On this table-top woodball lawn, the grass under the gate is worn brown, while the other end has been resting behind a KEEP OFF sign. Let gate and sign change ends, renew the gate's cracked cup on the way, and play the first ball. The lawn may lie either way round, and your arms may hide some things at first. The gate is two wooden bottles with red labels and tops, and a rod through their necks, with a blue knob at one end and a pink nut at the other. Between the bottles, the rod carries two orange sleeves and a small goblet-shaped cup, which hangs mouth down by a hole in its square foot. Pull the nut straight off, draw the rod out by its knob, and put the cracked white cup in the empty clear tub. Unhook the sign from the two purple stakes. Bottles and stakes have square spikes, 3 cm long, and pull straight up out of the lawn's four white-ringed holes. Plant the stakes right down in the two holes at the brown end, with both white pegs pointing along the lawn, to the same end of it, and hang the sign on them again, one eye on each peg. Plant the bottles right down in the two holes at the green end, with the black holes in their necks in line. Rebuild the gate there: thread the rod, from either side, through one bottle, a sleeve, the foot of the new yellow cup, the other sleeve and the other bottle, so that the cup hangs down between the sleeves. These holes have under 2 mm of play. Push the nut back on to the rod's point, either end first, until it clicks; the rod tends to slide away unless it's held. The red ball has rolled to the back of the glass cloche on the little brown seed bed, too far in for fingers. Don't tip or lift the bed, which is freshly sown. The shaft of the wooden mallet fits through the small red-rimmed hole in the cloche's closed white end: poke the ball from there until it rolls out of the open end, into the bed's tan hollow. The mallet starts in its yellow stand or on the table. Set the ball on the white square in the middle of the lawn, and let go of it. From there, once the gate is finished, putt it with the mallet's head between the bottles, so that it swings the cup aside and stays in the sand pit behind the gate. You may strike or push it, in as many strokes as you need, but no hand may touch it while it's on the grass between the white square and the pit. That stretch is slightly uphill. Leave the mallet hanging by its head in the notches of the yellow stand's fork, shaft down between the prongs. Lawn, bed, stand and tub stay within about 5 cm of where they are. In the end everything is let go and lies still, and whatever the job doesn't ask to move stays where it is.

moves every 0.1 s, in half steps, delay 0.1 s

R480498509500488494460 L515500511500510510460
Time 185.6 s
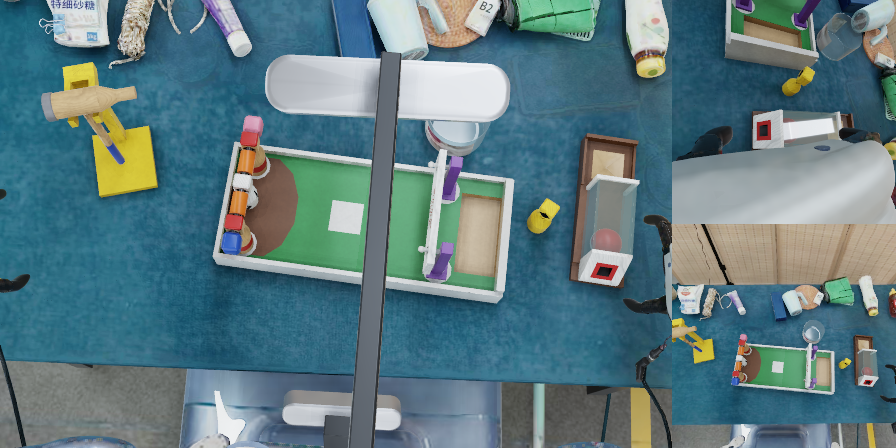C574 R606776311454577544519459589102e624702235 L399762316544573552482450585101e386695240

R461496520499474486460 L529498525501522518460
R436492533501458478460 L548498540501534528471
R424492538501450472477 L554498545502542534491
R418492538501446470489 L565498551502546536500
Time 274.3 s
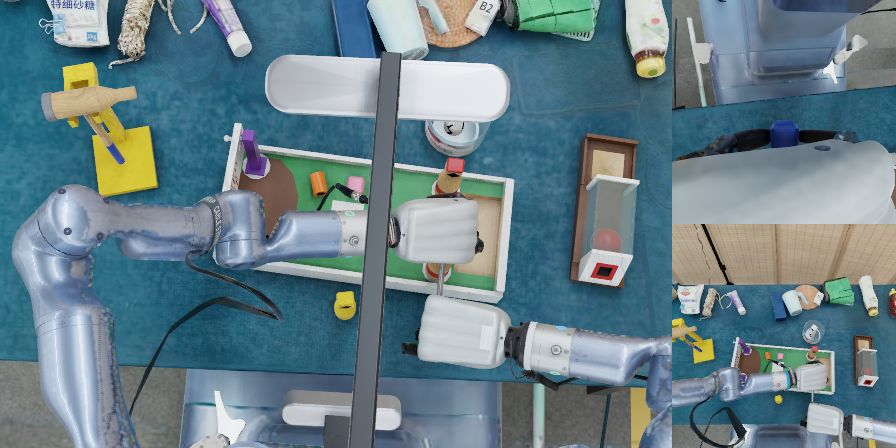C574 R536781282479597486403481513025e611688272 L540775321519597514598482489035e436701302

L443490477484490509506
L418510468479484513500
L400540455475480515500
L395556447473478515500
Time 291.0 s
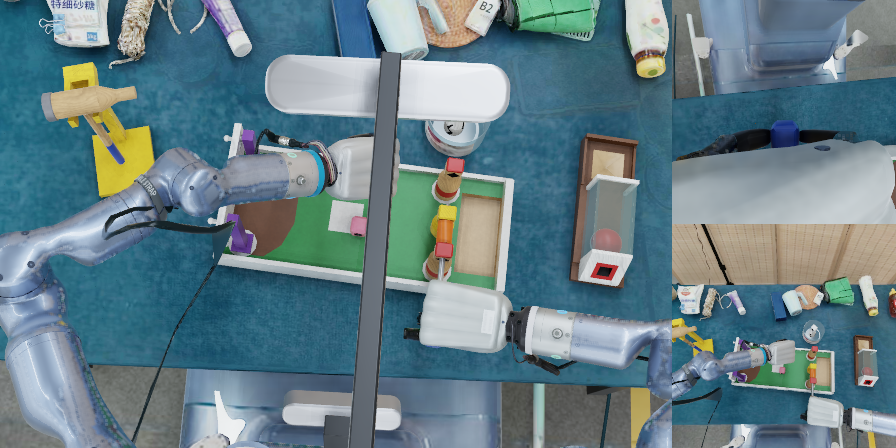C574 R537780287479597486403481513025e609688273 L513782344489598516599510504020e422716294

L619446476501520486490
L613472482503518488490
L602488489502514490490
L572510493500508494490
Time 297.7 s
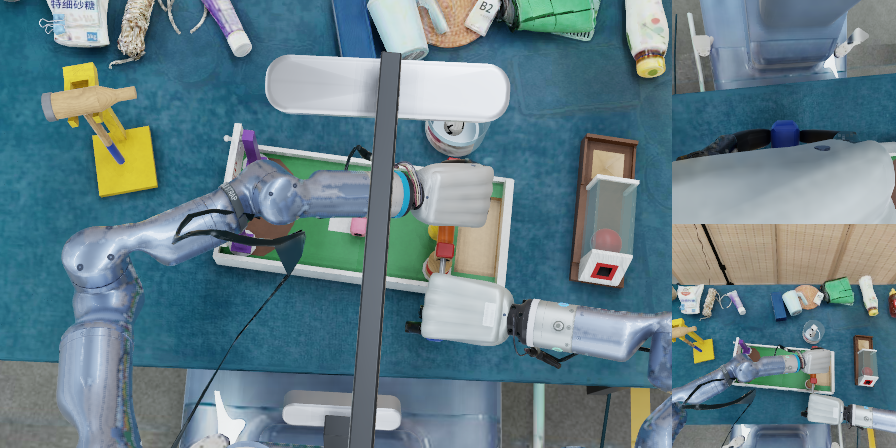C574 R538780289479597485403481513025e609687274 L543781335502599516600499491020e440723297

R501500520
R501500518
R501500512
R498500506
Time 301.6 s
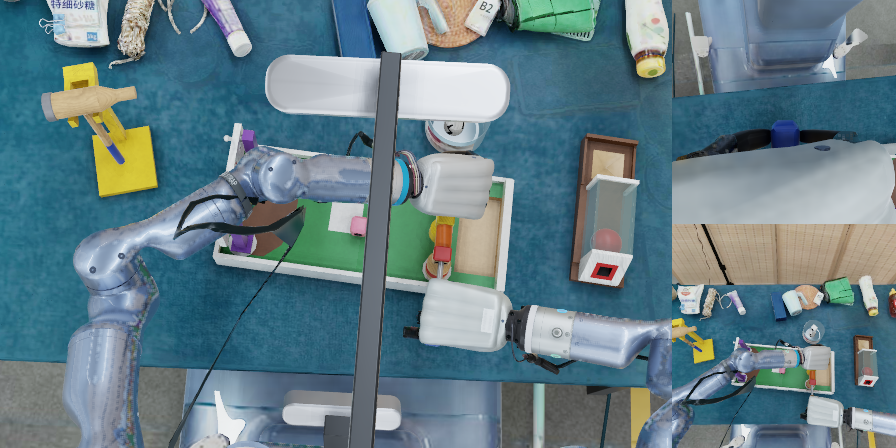C574 R537780288479597486403480513026e609687273 L543781339502598517599500486020e443725296

L502494508
L502494508
L502492506
L502492506
L502492506
L502494508
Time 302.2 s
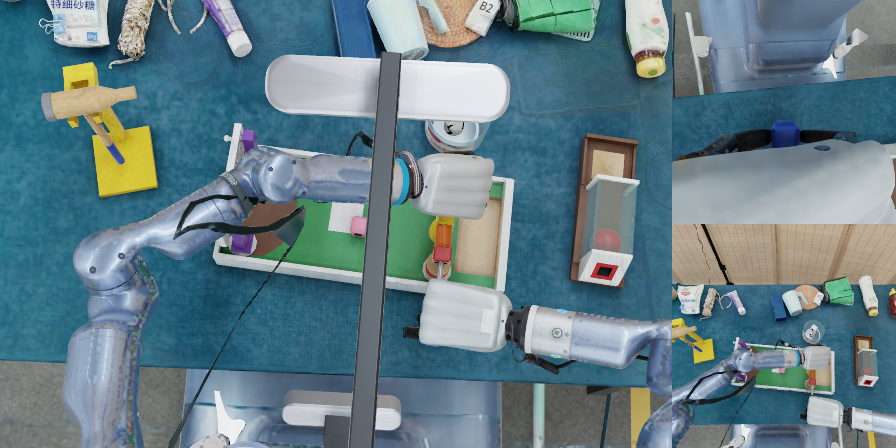C574 R537780288479597486403480513026e609688273 L543781339502598517599500486020e443725296

L502494508
L502496508500494498490
L502496508500490498490
L500496508502488500490
L501496512502488500490
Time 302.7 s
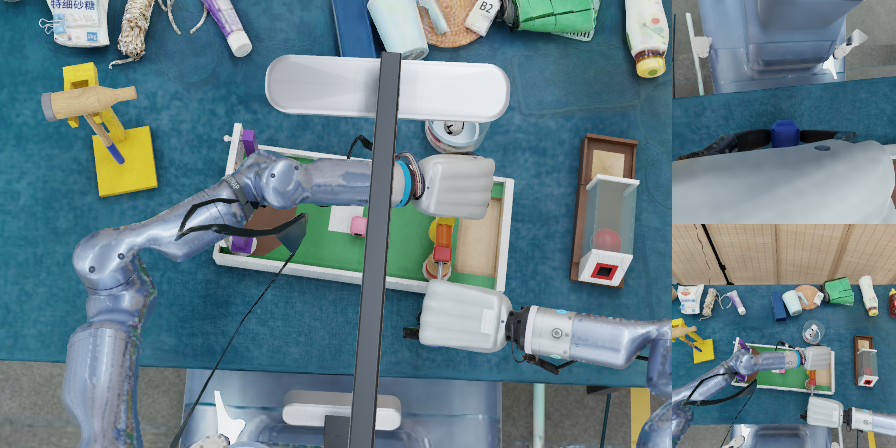C574 R537780287479597486403480513026e609688274 L543781338502599515599500490020e442724297

R502500508 L500494508504494500490
R503500516 L500492500
R503500520 L500492498
R501498520 L498494498
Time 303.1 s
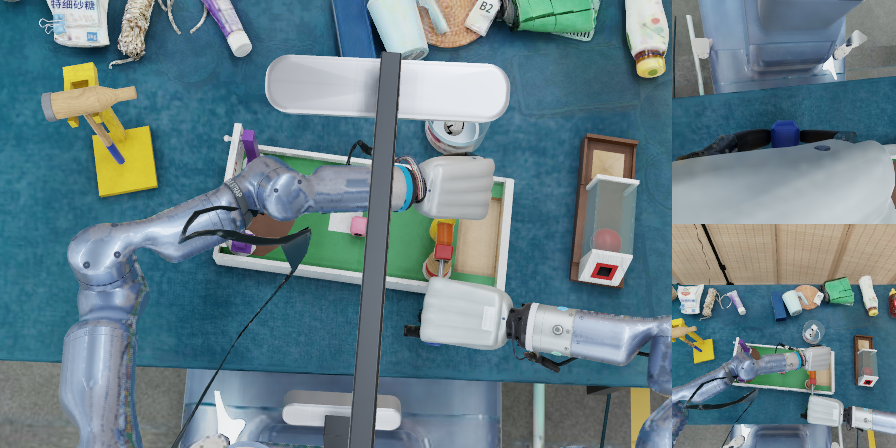C574 R537780288478596485403480513026e609688274 L543781338501599516600500493020e441722297

R501498522 L500494496
R503498526 L500496494
R503498524 L500498494
R503498520
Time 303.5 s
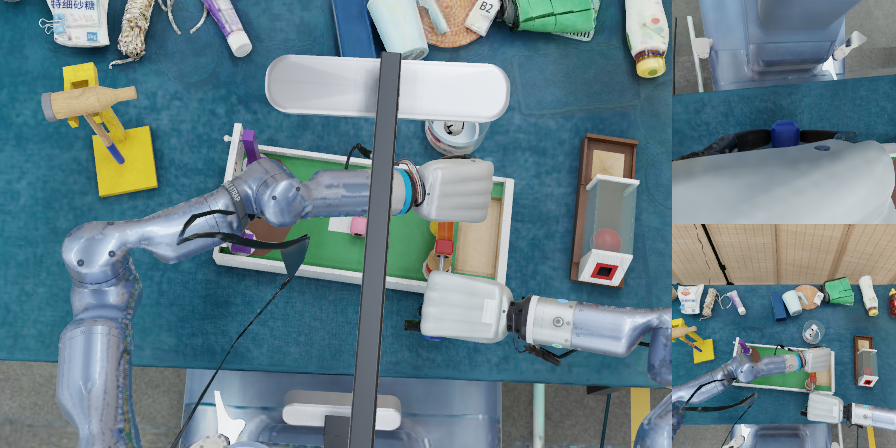C574 R537780290478596484403480513026e608688275 L543781337501599517600500494020e440721298

R501498516
R501498516
R501498516
R501498516
R501498516
R501498516
R501498512
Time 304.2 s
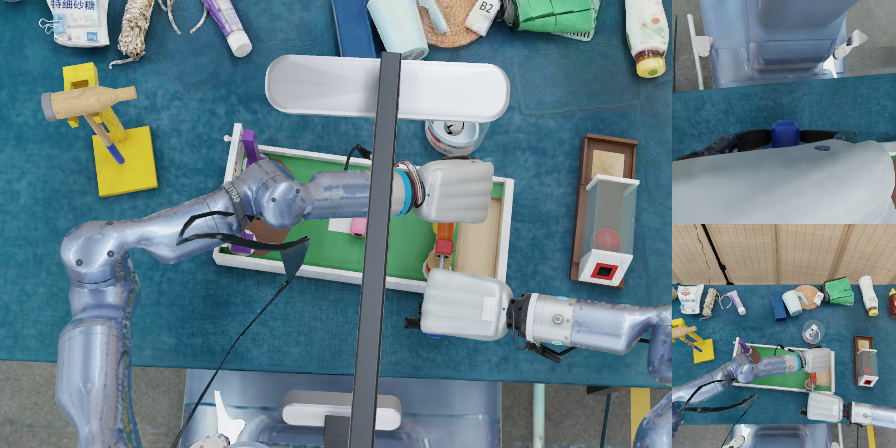C574 R537781290479596484403481513026e608688275 L543780337501599517600500494020e440721298

R501498512
R500498510
R500498508
R500498508
R500498508
R500498508
R500498508
R500498508
R500498508
R500498508
R500498508
R499498488 L503498512502508500490
R496498466 L503496526502516498490
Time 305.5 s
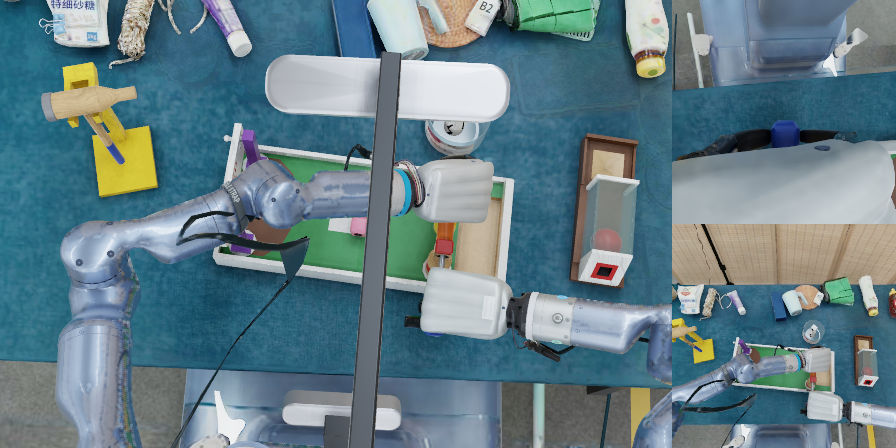C574 R537781291479597485403481513026e608688275 L543780337501598518600500492020e440721298

R495496470 L503498518498508498490
R495496484 L502496506
R498496494 L506492502
R498496496 L502494506
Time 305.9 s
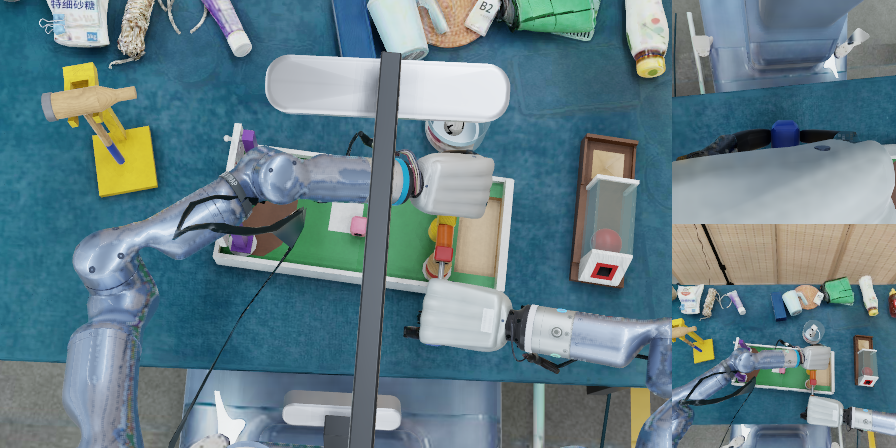C574 R537781288479597486403481513026e609688274 L543781339502598517599500486020e443725297

R498496496 L502494508
R498496496 L502494508
R498496496 L500494508
R498496496 L502494508
R498496496 L502494508
R498498496 L500494510
L500494510
L500494508
L502494508
L502494508
L502494508
L502494508
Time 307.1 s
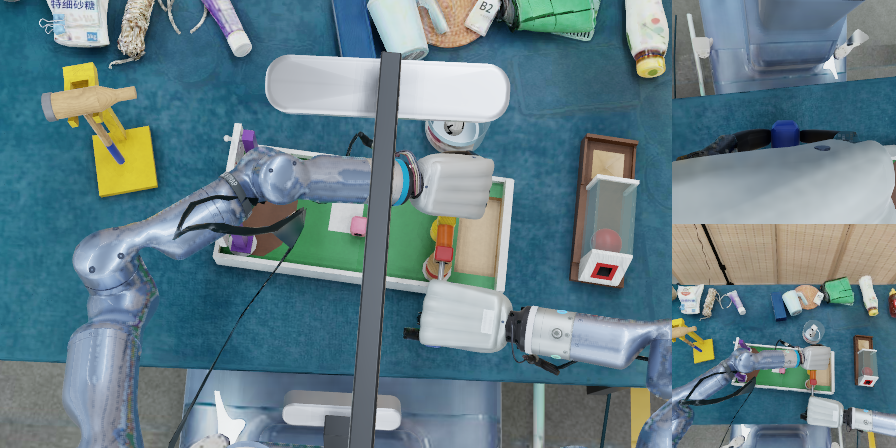C574 R537781287479597486403481513026e609688274 L543781339502599517599500486020e443725297

L502494508
L502494508
R502498502 L502494508
R504498502498496500490 L502494508
R505500512 L502494508
R505502526 L502494506
R503500518 L500496504
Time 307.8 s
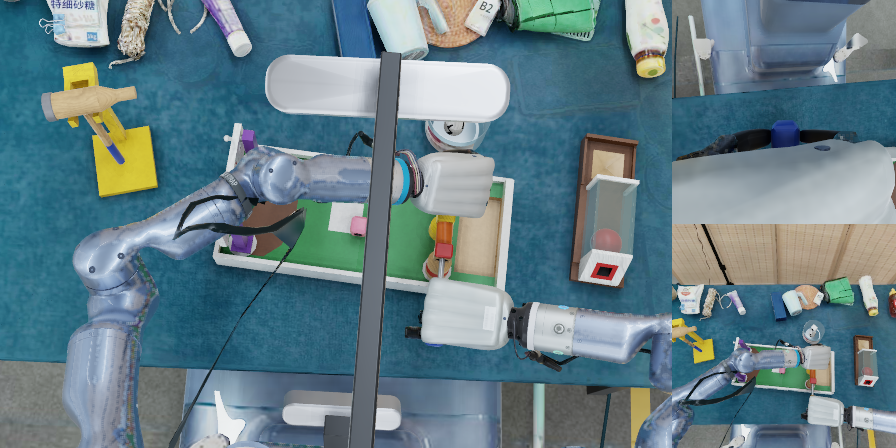C574 R537780288479596484403480512026e608687274 L543781339502598518599500487020e443725297

R503500518 L500498504
R503500518
R503500520
R501500520
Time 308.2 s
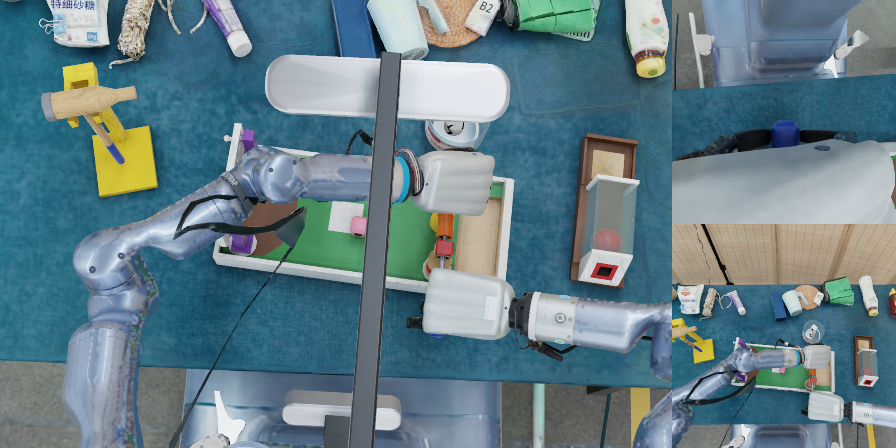C574 R538780291479596484403481512026e608687275 L543780340502598518599500487020e443724297

R501500520
R501500520
R501500516
R498500510
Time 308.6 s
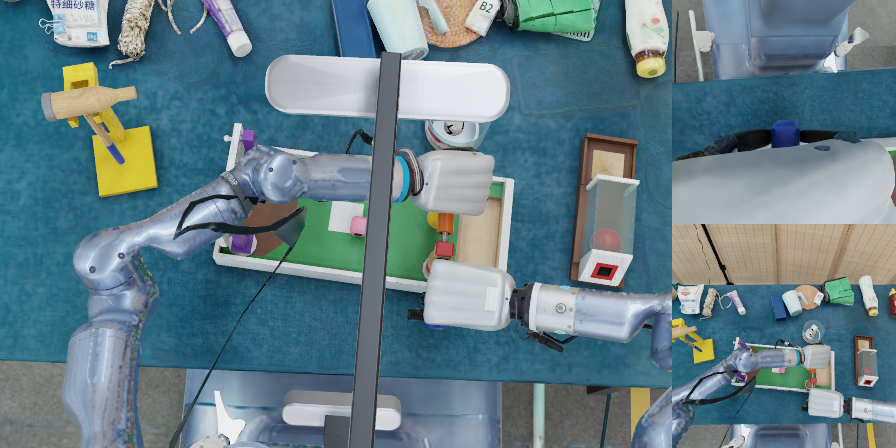C574 R538780294479596484403481512026e607687276 L543780340502598518599500487020e443724297

R498500506
R498500506
R498500506
R498500504
R498500504
R498500504
R500500504
R500500504
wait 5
L500500500500500500527
L500500500500500500527
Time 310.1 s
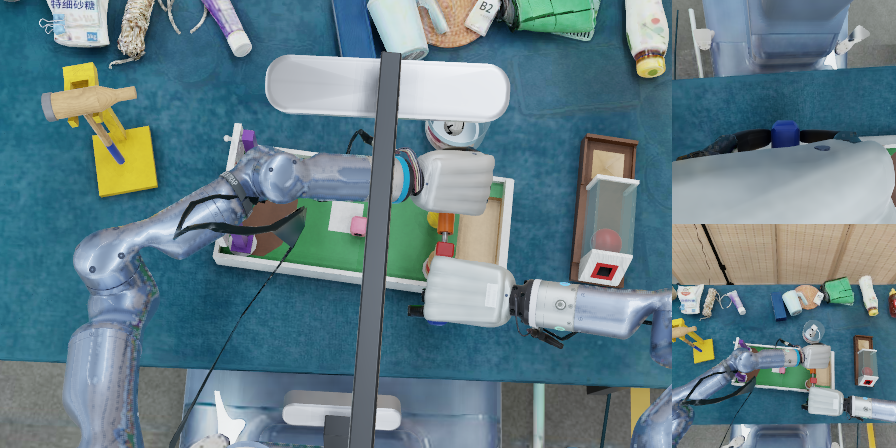C574 R539780295479597485403481512026e607687277 L543780340502598518599500487020e443724297

L500500500500500500518
L498502500500500500505
hold
hold
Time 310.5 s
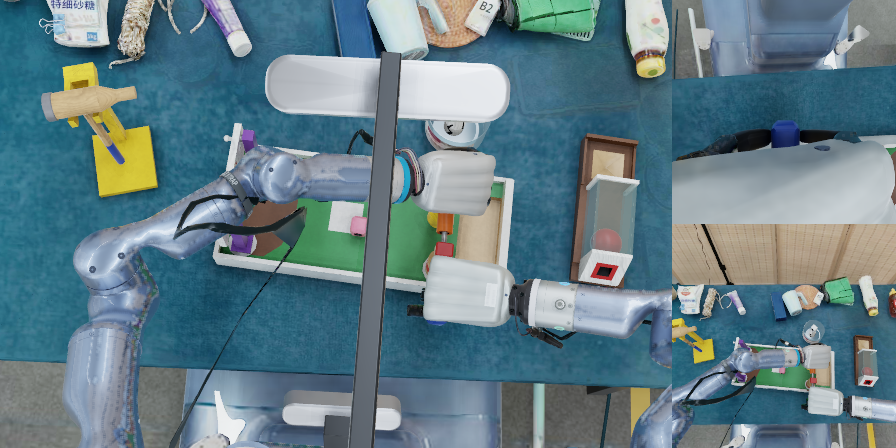C574 R538780295479597485403481512026e606687277 L543780340503598518599500487033e443724297

hold
L498478496
L498454492
L486450497504500502510
L474460497506498502510
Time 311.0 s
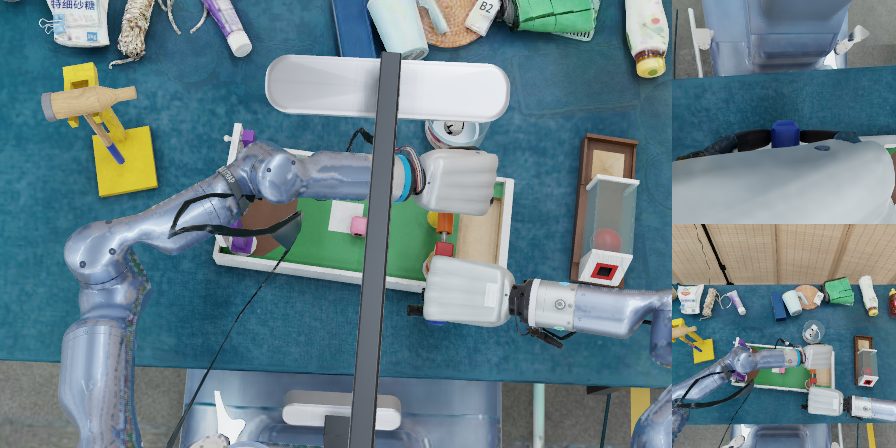C574 R538780295479597485403481512026e606687277 L543774338503599517599499487035e440721298

L438486495512496503507
L408506494518494507500
L395544491527496513500
L403564489537500512500
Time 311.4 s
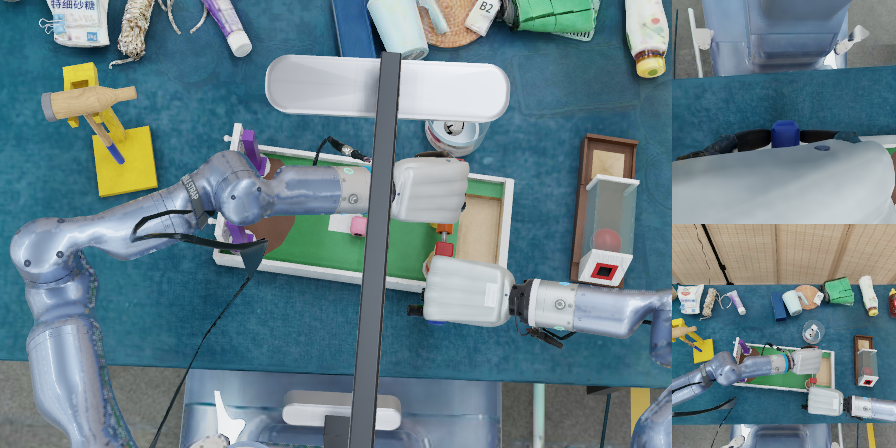C574 R538780295479597485403481512026e606687277 L531772335500597526599503489040e427716296

L421580486535504512500
L437576489533506512500
L460556492524504509500e476538469
L476540491516504505500e482546465
